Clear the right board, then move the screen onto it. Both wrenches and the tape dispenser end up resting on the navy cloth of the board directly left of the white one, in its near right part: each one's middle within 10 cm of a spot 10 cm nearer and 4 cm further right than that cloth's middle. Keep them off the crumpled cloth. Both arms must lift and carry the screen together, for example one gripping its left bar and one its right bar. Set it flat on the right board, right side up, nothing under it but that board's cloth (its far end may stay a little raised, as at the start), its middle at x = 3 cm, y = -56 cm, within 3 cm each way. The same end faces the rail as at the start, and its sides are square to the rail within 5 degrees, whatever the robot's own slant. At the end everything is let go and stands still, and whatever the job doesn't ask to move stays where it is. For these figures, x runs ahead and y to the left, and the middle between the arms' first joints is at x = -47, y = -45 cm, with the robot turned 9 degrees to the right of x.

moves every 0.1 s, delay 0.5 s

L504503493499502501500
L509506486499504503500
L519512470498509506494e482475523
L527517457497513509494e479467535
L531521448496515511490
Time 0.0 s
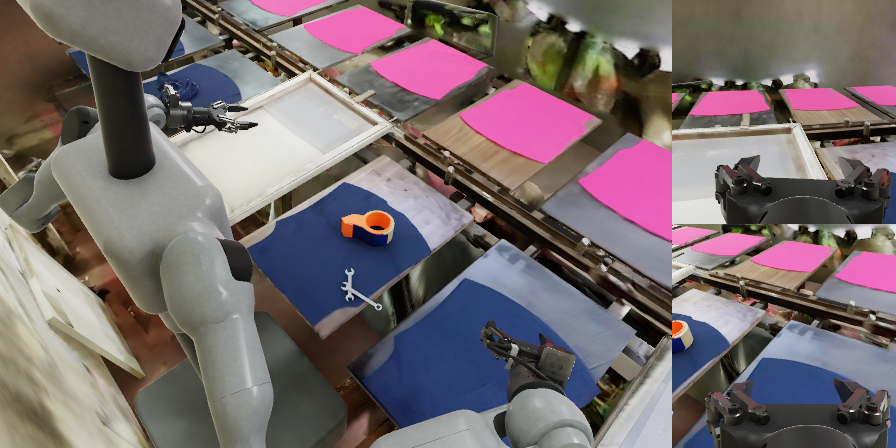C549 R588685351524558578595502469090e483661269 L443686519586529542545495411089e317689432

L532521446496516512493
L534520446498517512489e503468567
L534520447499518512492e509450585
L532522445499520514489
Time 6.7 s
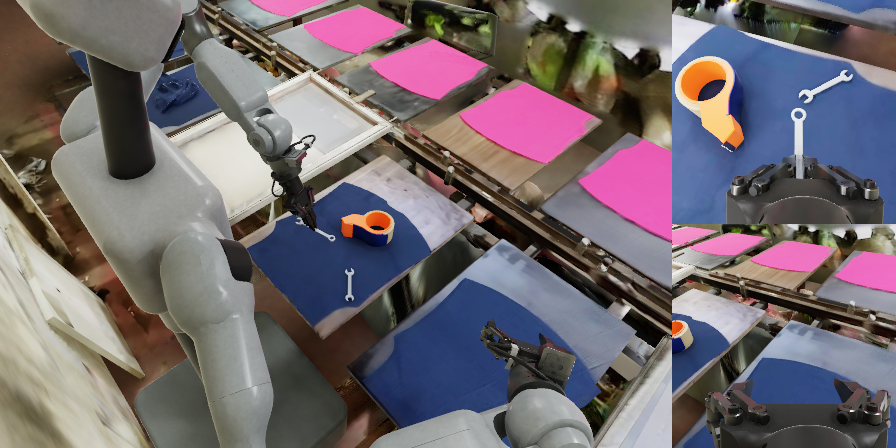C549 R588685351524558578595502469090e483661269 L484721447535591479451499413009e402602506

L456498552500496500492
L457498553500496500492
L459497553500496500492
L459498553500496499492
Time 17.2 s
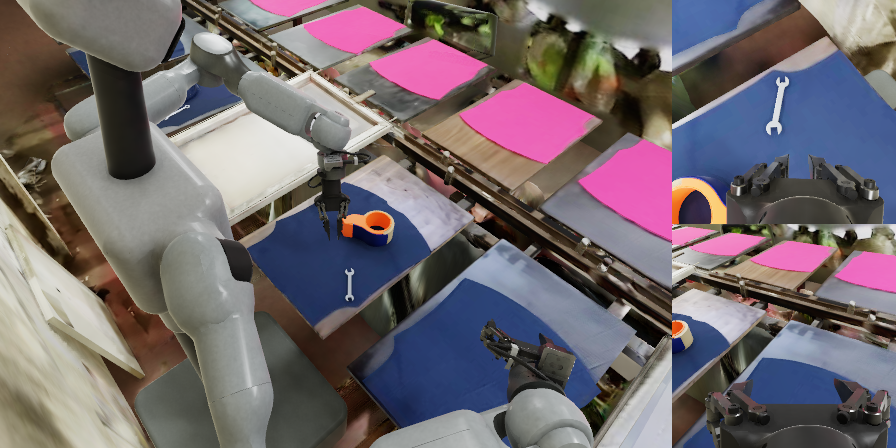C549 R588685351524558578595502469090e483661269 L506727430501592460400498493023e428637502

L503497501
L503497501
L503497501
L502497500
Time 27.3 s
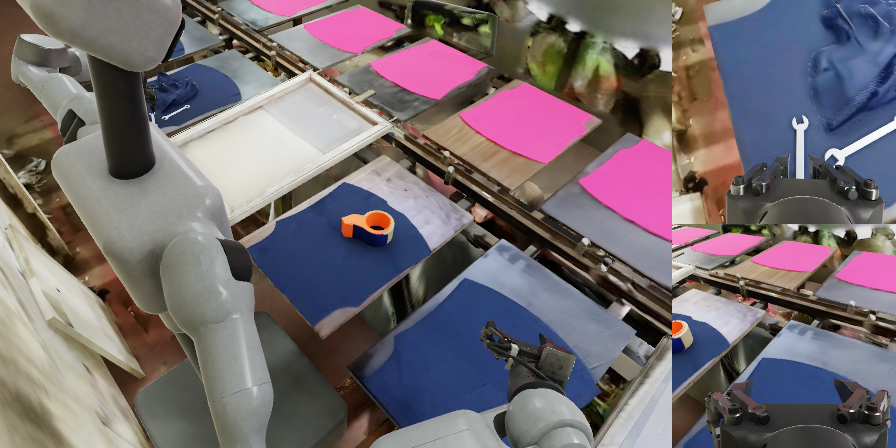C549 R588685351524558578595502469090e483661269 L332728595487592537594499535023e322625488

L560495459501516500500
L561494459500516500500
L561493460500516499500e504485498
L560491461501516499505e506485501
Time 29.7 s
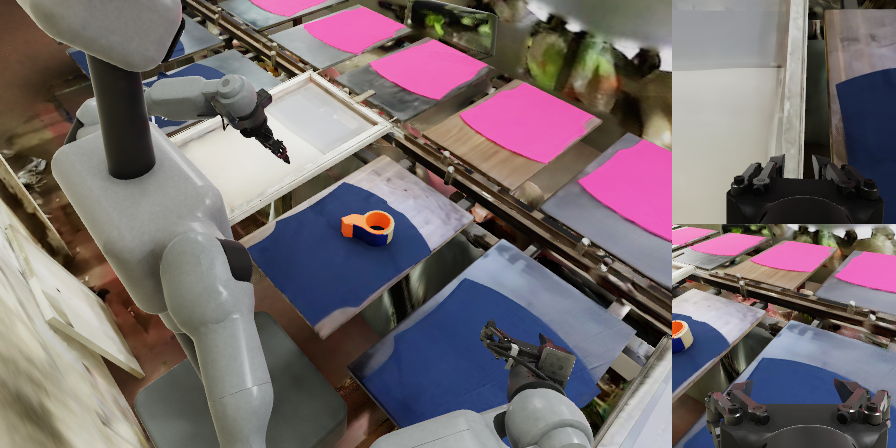C549 R588685351524558578595502469090e483661269 L472712497534590526564498423033e363664505

L555509465500511500500
L547511471500510500500e547492493
L539511476500508500500e537485495
L525507489501505500505
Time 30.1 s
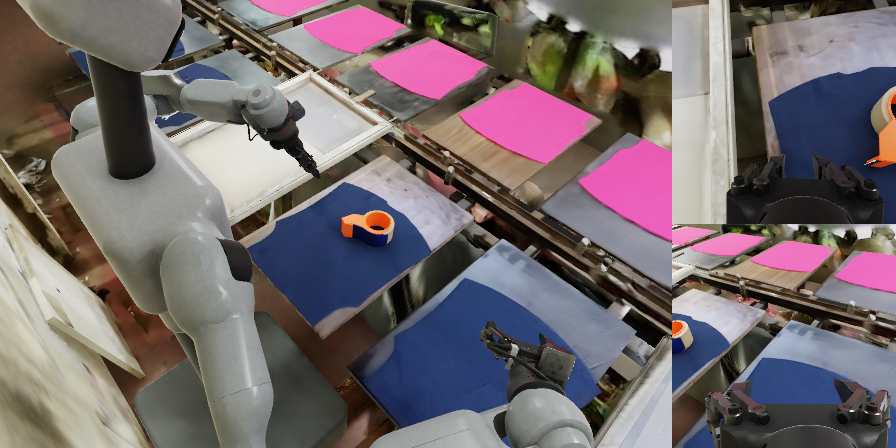C549 R588685351524558578595502469090e483661269 L498712479540590519547498412033e391663508

L516505493500503500505
L508502499e507489501
L503500500e503489503
L501498504
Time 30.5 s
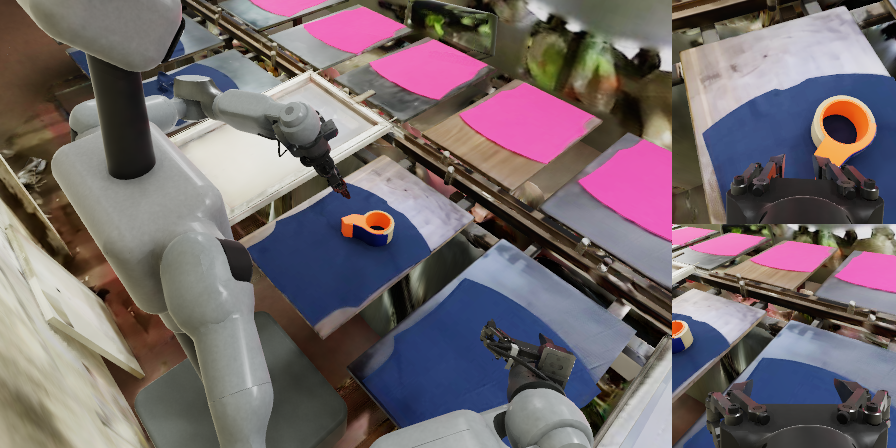C549 R588685351524558578595502469090e483661269 L516716466542590513534498406034e409662506

L500500503
L500500503
L500500502
hold
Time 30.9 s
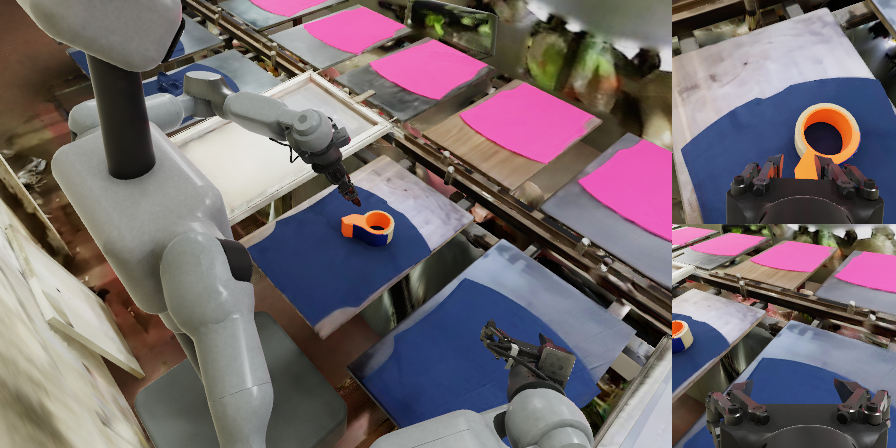C549 R588685351524558578595502469090e483661269 L519717464542590512532498405038e413660505

hold
hold
L507507502
L513514503
L520529502e515496495
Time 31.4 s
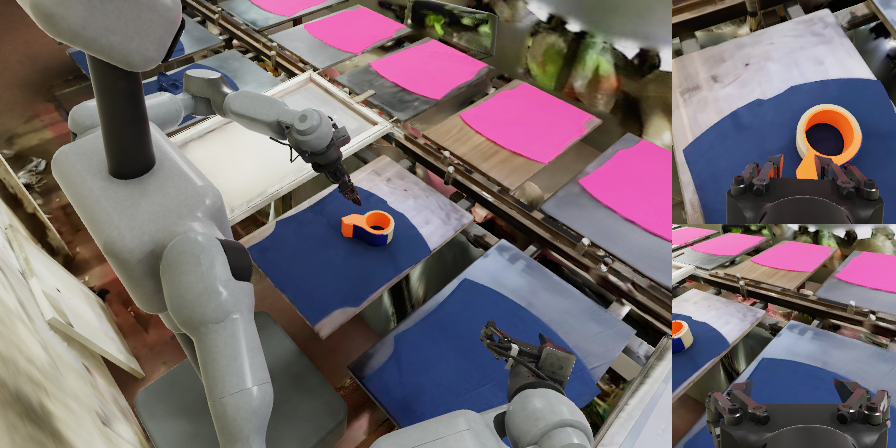C549 R588685351524558578595502469090e483661269 L519717465543589513532498405038e414659505

L526538503e521496493
L520531507
L512522506
L508517502e510490499
L506515500e510484500
L505508503
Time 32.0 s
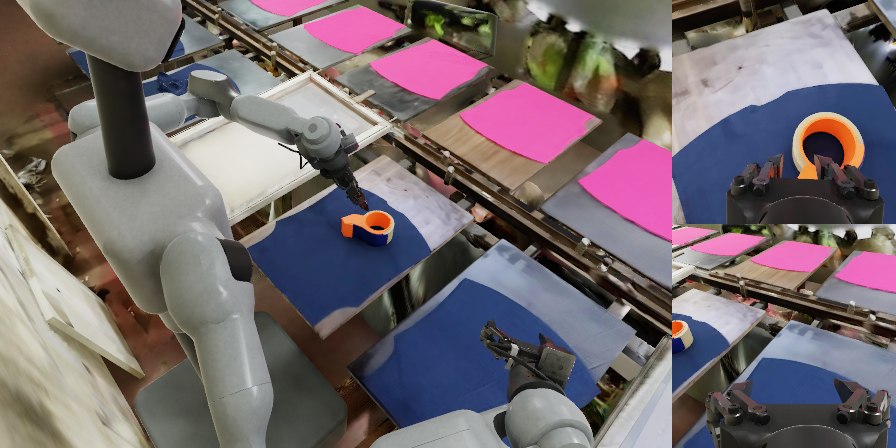C549 R588685351524558578595502469090e483661269 L527727466543589512532497405038e418659503

L503506502
L501503499500501500462e505488501
L500501498500501500462e504488501
L500499500501500500475
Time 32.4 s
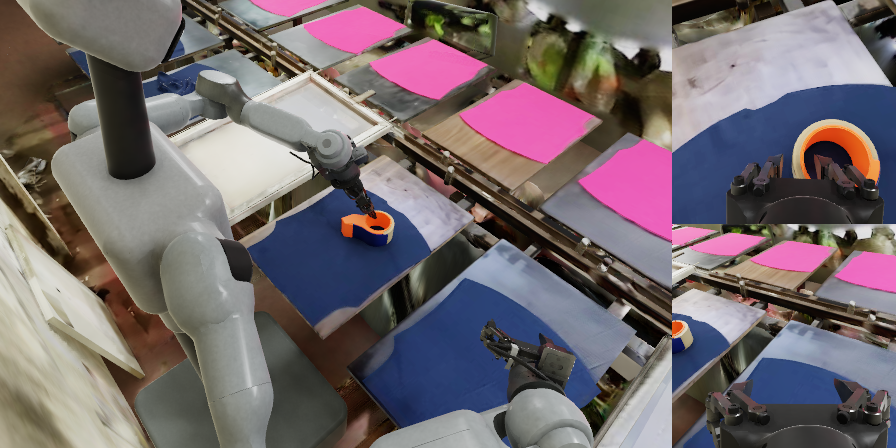C549 R588685351524558578595502469090e483661269 L532734467543590512532497405038e422658502

L500500498500500500486
L500500498500500500486
L500499498500500500486
L500490498
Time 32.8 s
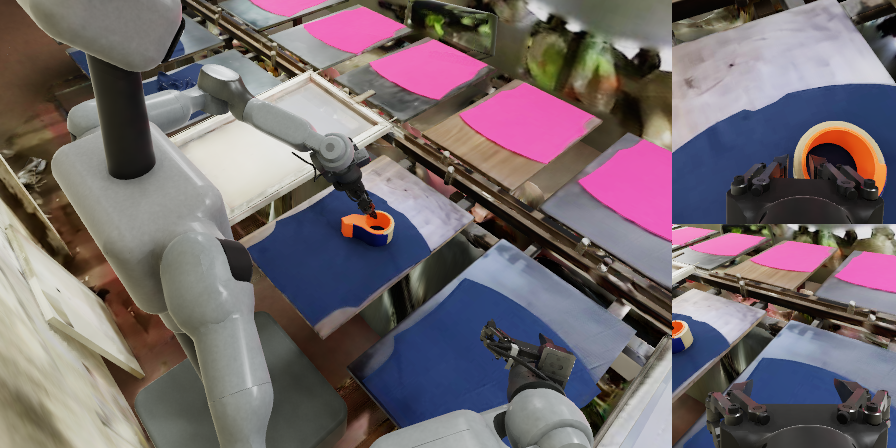C549 R588685351524558578595502469090e483661269 L532736468543590512532498405014e424655502

L501482499
L503462501e503469505
L502448502e502458507
L503455505
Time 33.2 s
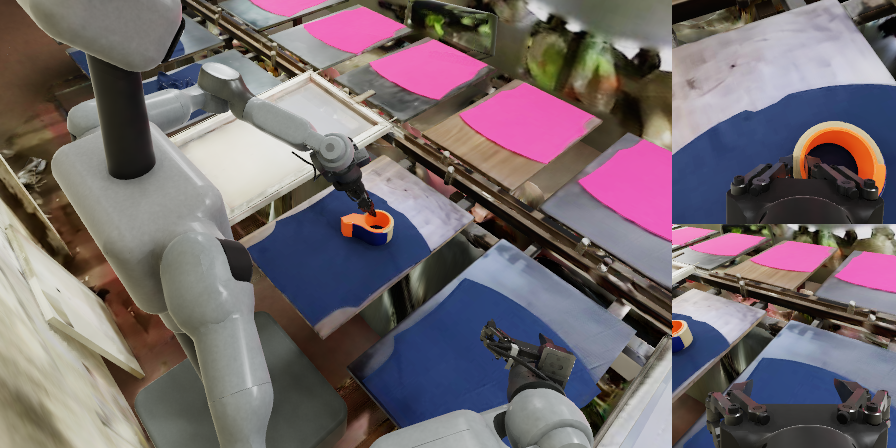C549 R588685351524558578595502469090e483661269 L532736468542590513532498405014e424652502

L501471503
L500487501e500484501
L502493502e501488501
L500499502
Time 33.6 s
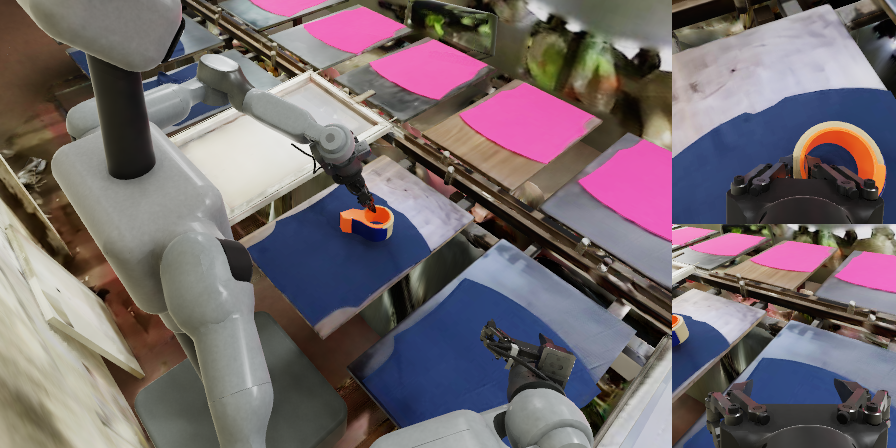C549 R588685351524558578595502469090e483661269 L532721467542590512532498405014e425645504

hold
hold
hold
L492498505500498500490
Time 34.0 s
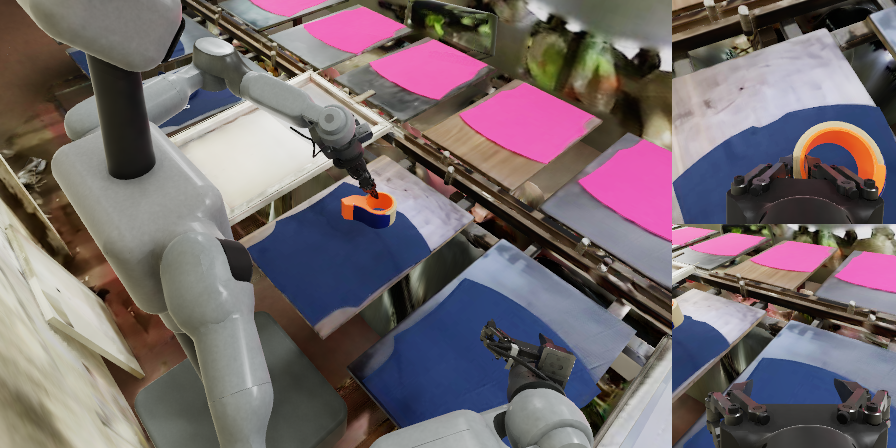C549 R588685351524558578595502469090e483661269 L532716468542590513532498405014e424638505

L484498510500495500490
L466497523501489500490
L452496530501485499490e459491517
L443495534500483499490e451491517
L441494533500483500490
L441495533501484500490
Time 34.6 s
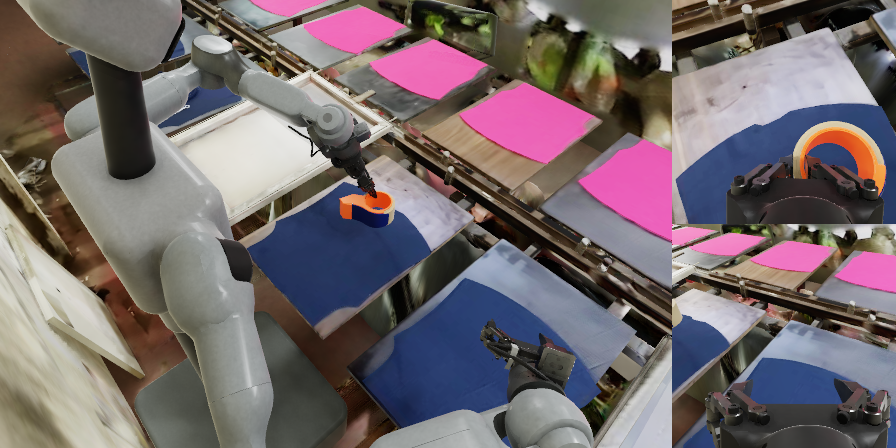C549 R588685351524558578595502469090e483661269 L527715471542590515538498408014e418636507

L441495533501484499490
L440495533500484499490
L441495533500485500490
L442495534501485500490
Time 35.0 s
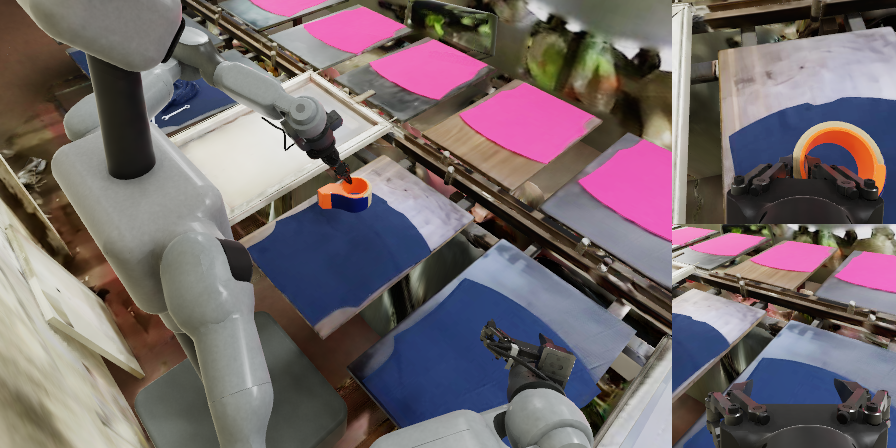C549 R588685351524558578595502469090e483661269 L507714484538589525558498419014e403635512

L441496534501484500490
L441496534501484500490
L441496535500484499490
L441497536501483499490
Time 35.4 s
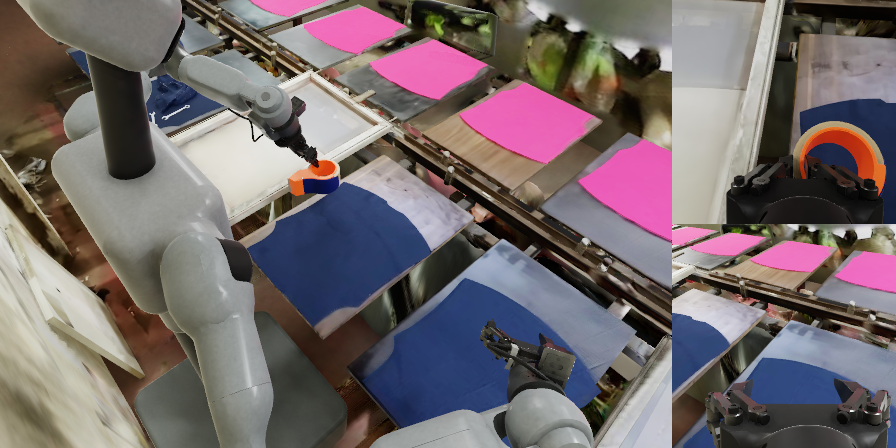C549 R588685351524558578595502469090e483661269 L483712499532589534576497435014e379634514

L441497536501482500490
L441498534500482500490
L441497536501482500490
L441497536501482500490
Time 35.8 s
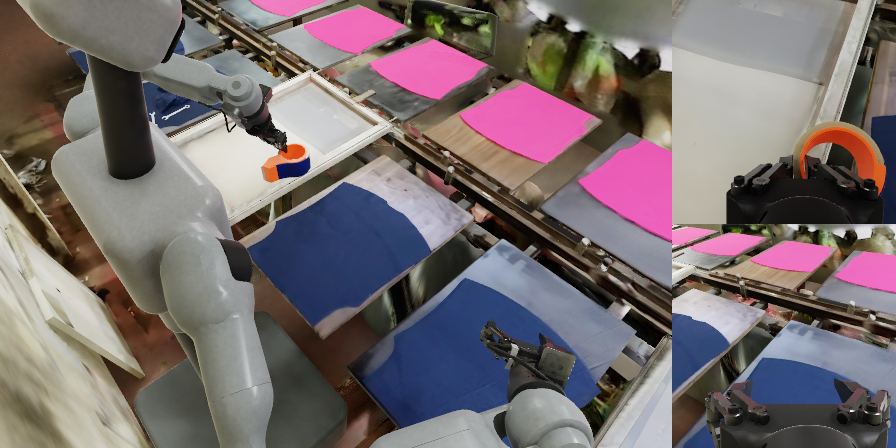C549 R588685351524558578595502469090e483661269 L458710514523588541589497455015e355634509

L441498537501481500490
L440498538501481500490
L440498538501482500490
L440498539502486500490
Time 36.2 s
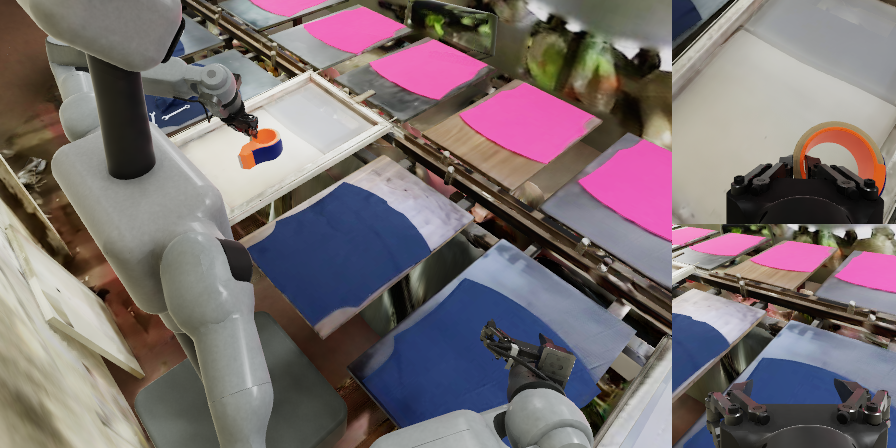C549 R588685351524558578595502469090e483661269 L431709531511588547598497483015e333635498

L440499539502490500490e476487473
L439500538501490500490e480482475
L437500538501490501490
L437502537501490501490
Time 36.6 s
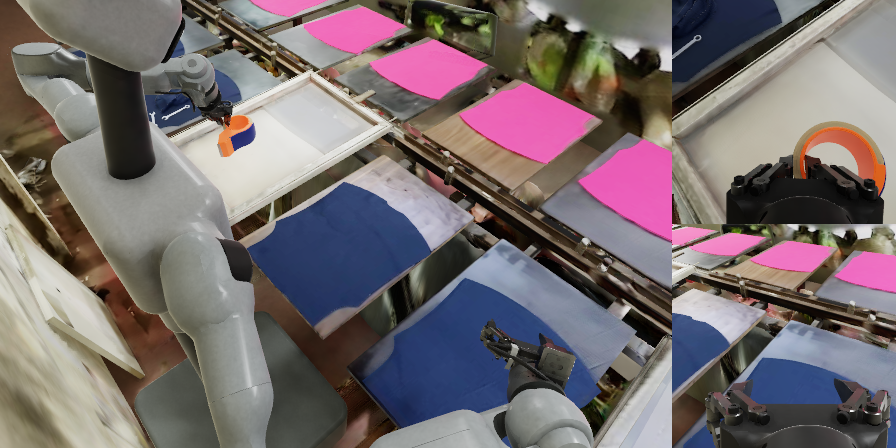C549 R588685351524558578595502469090e483661269 L406709546499587549600497508015e321634487

L436502537501489501490
L436504537501489500490
L436505537501489500490e498487496
L434506536500490501490e501486500
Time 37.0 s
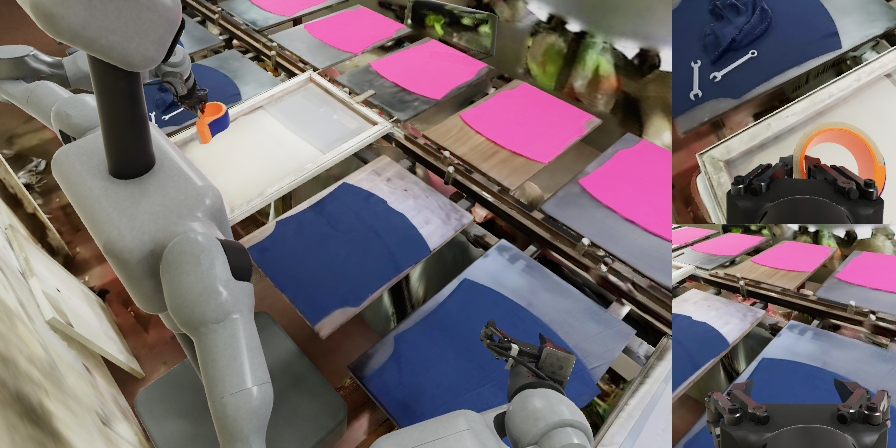C549 R588685351524558578595502469090e483661269 L386709560494587549598497519015e313632479

L434504537501491502490
L434503538501490502490
L436505536500490501490
L436505537501490501490
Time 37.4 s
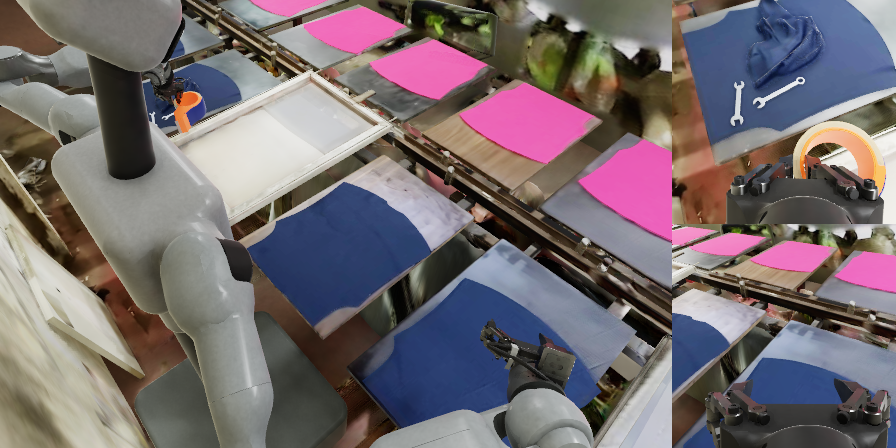C549 R588685351524558578595502469090e483661269 L359711577487586549594496533015e311629475

L433504536501490501490e513498518
L434506535501491501490e517500522
L433506536501491502490
L441521530497491500490
